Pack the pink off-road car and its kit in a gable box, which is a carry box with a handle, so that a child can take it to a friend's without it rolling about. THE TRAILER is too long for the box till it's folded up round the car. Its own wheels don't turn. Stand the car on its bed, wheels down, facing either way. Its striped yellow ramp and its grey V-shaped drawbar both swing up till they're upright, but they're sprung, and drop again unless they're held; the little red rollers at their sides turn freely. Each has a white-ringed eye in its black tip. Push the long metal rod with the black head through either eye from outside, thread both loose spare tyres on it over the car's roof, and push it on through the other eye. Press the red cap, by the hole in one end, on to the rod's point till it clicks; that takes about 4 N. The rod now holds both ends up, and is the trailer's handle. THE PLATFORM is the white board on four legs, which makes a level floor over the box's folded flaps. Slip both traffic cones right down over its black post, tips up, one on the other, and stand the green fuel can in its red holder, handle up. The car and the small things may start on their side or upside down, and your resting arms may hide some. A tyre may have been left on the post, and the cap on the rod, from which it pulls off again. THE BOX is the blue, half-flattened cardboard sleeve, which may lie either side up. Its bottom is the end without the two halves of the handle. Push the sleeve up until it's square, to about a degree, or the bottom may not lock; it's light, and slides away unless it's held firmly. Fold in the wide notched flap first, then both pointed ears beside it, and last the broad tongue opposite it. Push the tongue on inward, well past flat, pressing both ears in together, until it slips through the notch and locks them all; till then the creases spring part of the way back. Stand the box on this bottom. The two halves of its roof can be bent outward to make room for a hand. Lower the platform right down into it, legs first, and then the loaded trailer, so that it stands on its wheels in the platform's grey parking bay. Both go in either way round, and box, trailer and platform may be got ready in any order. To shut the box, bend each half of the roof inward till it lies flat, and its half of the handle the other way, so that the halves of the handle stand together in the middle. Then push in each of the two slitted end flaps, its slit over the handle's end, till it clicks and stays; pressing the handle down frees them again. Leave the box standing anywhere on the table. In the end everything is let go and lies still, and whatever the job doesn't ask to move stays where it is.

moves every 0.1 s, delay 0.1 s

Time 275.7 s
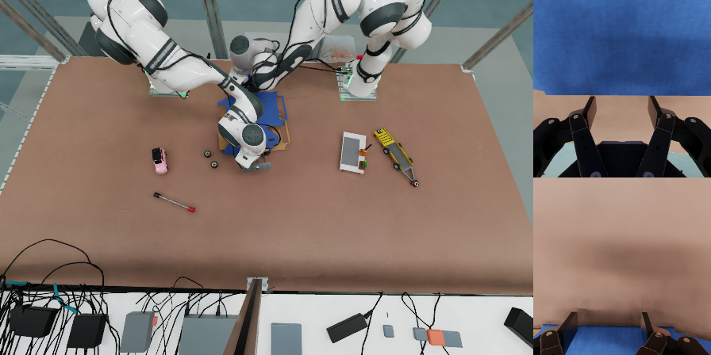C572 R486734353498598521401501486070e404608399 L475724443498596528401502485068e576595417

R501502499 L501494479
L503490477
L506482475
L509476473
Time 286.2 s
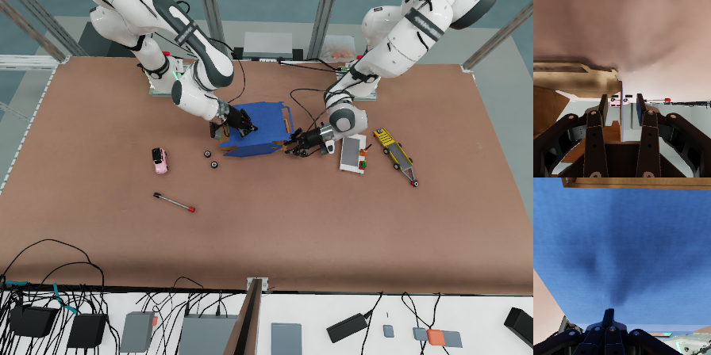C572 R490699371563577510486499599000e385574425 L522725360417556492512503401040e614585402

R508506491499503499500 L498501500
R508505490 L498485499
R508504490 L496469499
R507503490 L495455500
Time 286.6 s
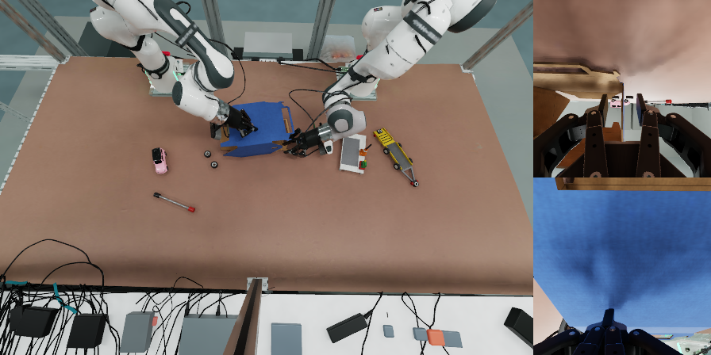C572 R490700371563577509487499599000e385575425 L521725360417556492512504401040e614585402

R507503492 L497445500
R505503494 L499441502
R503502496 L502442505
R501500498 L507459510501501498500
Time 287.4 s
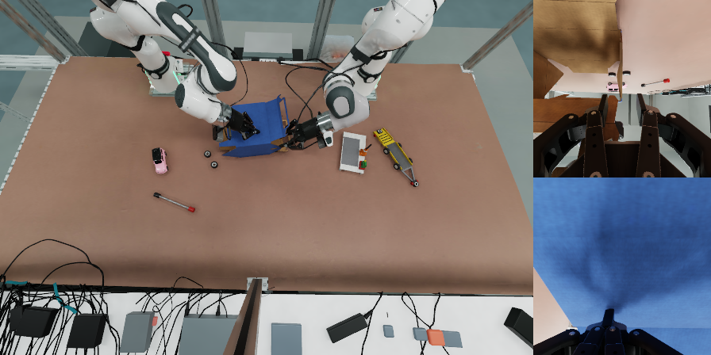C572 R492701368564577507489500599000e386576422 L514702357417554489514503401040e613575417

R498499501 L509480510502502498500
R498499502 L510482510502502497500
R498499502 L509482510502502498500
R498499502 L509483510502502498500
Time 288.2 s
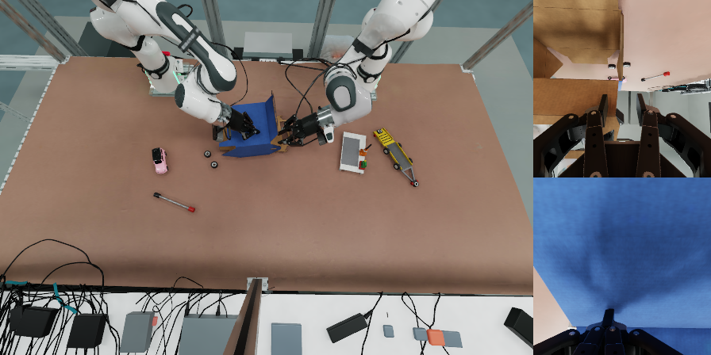C572 R492701368564577507489500599000e386576422 L512695357417554489514503401040e613572423

R498500502 L510489510502502497500
R498500502 L511492511502503497500
R498499502 L512494511502502497500
R499499501 L512496511502502498500
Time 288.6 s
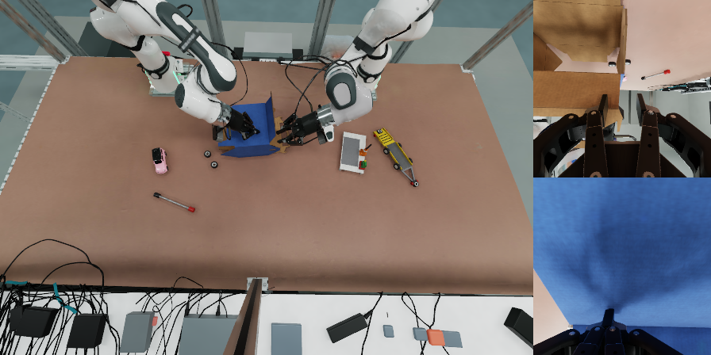C572 R492701368564577507489500599000e386576422 L512692357417554489514502401040e613571425

R499498500 L512496511502502498500
L511496509502502498500
L508495506
L505495502
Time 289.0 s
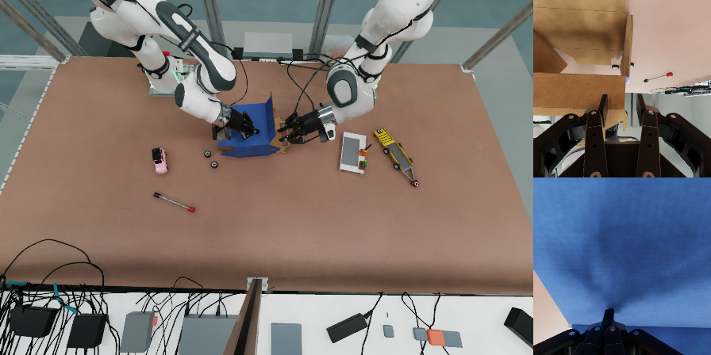C572 R492701368564577507489500599000e386576422 L514692359418556492512503401040e613570427

L502497500
hold
L498501499
L498502498
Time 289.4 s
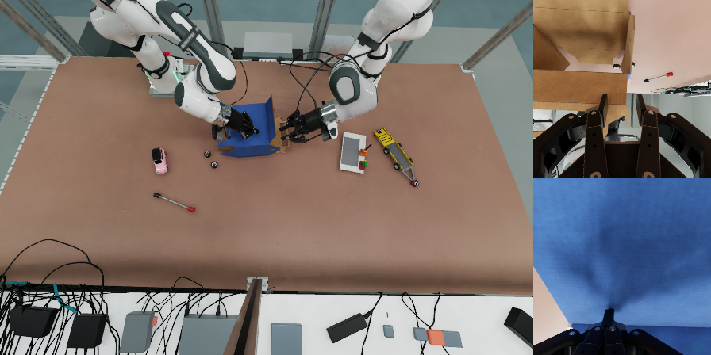C572 R491701368563577507489500599000e385576423 L515691360418556492512504401040e614569430

L498502498
L498502498
L498502498
L498502498
L498502498
L498502498
L498502498
L498502498
L498501498
L498500497
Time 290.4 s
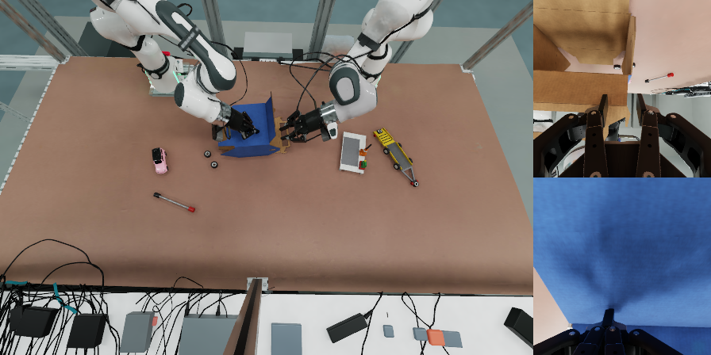C572 R491701368563577507489500599000e385576423 L515692360418556492512504401040e614569429

L498499498
L499499498
hold
hold
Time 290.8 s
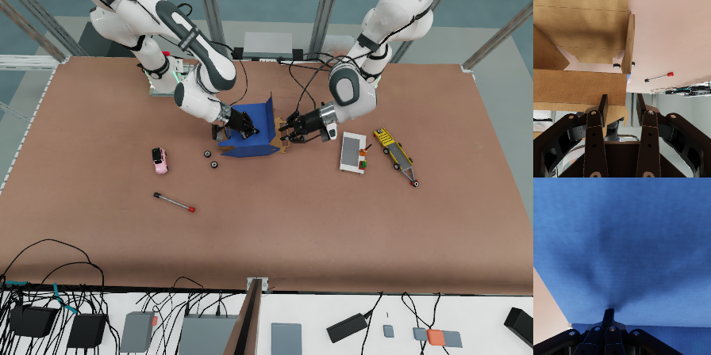C572 R491701368563577507489500599000e385576423 L514691360417556492512505401040e614569428

hold
L495515500
L490529499
L488533498
L482541497
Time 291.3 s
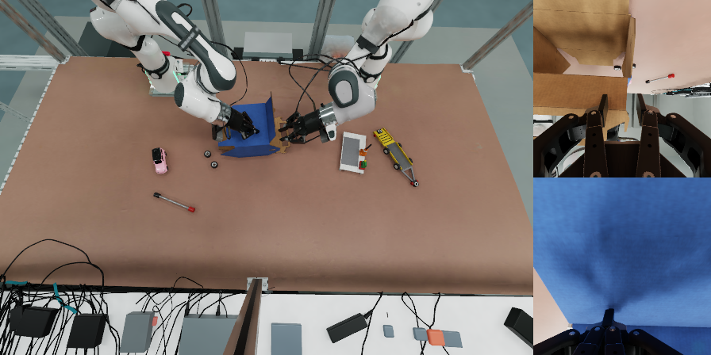C572 R491701368563577507489500599000e385576423 L514694360418556493511505401040e614571425

L478544495
L479539495
L476538494
L473537493498497500500
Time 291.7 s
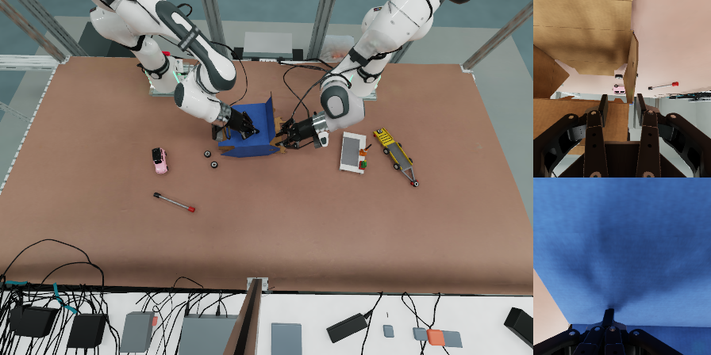C572 R491701368563577507489500599000e385576423 L509706360417556495510506401040e612577413

R491489503 L470535493498497499500
R482477506 L469535494498497499500
R480475506 L475528495498498499500
R467478510 L483519495498498499494
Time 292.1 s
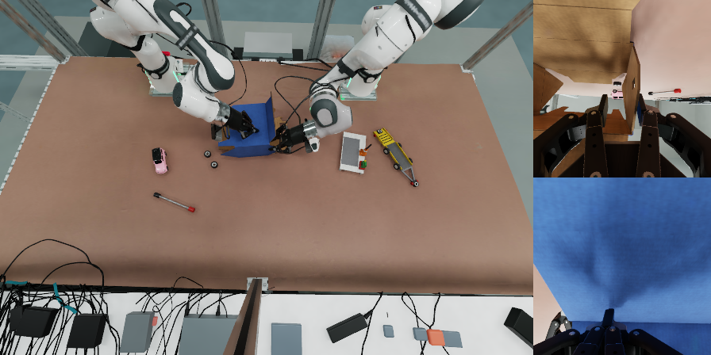C572 R491699369564577508489499599000e385575423 L503714359417555494510506401040e608585405

R458486514 L492510495498498499494
R453493516 L497504496498497498494
R449496517 L499500498498497498493
R449496516497498500500 L499499500498498498493
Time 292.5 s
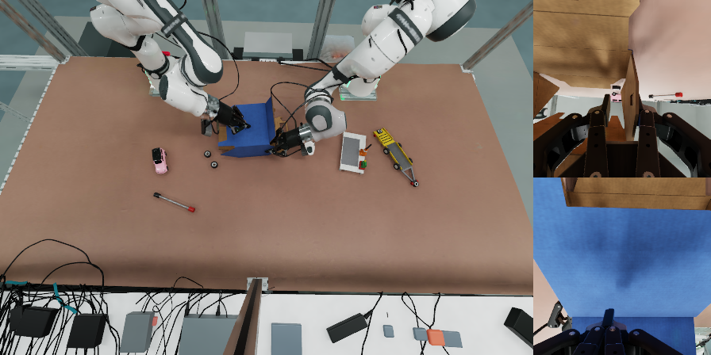C572 R481694372564577508490497599000e381570433 L499719358417555495510506401034e606589401

R452496515497498500500 L499499501498498498493
R464496511497498500500
R470495510497499500500 L499499501499498499493
R475496509497499500500 L501498500499499500493
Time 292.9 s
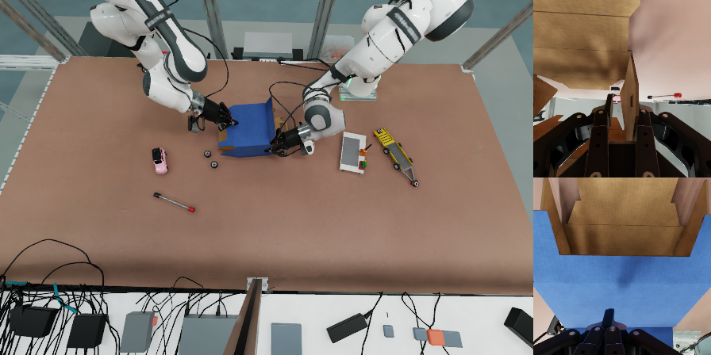C572 R468694375563577509490497599000e378567442 L498719358417556493512505401026e605589401

R477496508497498499500 L502497499499499500494
R479497506497498499500 L503497499
R481496504497498499500 L502497500
R484497503497499499500 L502498502
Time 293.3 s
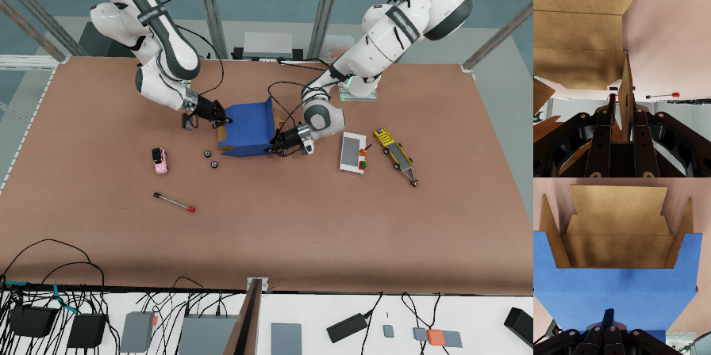C572 R462694378563577509490497599000e377565447 L498719357418556491513504401020e604589401

R486497503496499499500 L502499503
R487497503496498499500 L502500503
R487497503497498500500 L502500504
R488496503497498499500 L501500503
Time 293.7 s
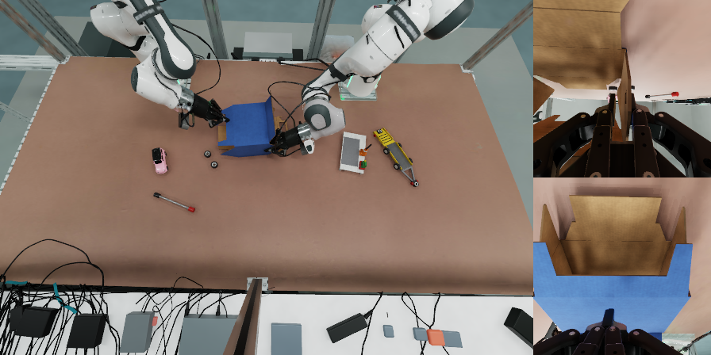C572 R459694378563577509490497599000e376565449 L498719357418556491513503401020e604589402

R491496501497498499500 L501500502500501500480
R493497501497498500500 L500499501500501500480
R495497500497499500500 L500499500500501500482
R496498500497499500500
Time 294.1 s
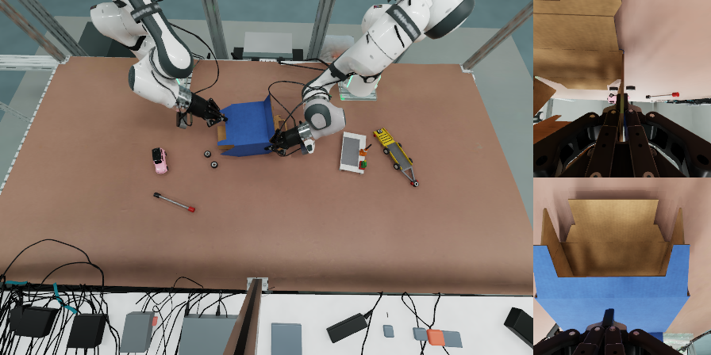C572 R458693379563577509490497599000e376565451 L499719358418556491513503401004e604589402

R496498500497499500500
R496498500497499500500
R496498500497499500500
R497498499
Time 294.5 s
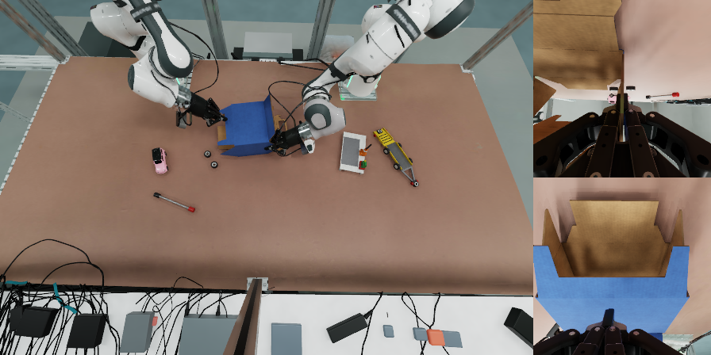C572 R457693379563577508489498599000e376564452 L499719358418556491513503401004e604589402

hold
hold
hold
R502501500
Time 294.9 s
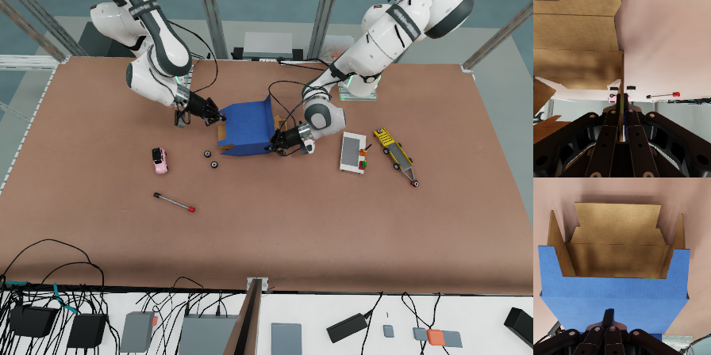C572 R456693379563577507489500599000e375564453 L499719358418557492512503401004e604589402

R502501500
R502501500
R502501500
hold
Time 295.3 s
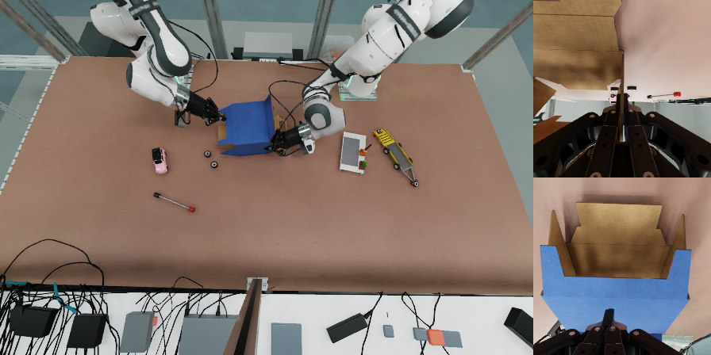C572 R456693379563577507489500599000e375564453 L499719358418557492511503401004e604589402

hold
hold
hold
hold
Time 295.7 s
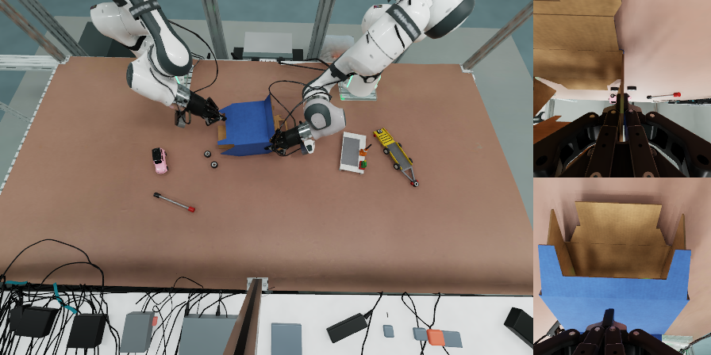C572 R456693379563577507489500599000e376564453 L499719358418557492512503401004e605588402

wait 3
R507501494500498500500 L510499496500497501496
R513501488500497500500 L520498492500495501496
R519502483500496500500 L530497489500494500496
R522504479501495500500 L536496487500492500496
R522506477501494501500 L538496488500492500496
